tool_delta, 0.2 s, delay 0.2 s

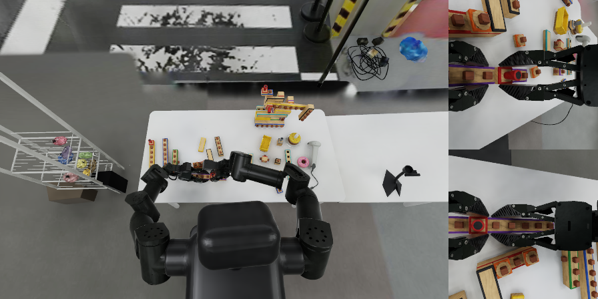R -77 1283 341, -44 90 2, 2 -1 100, 30. L -114 1315 343, 82 58 -2, -3 1 -100, 31. Camera 1337, -1 93 37, 100 1 0

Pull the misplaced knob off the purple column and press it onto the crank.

R509502487500501500470 L497500499500497498469
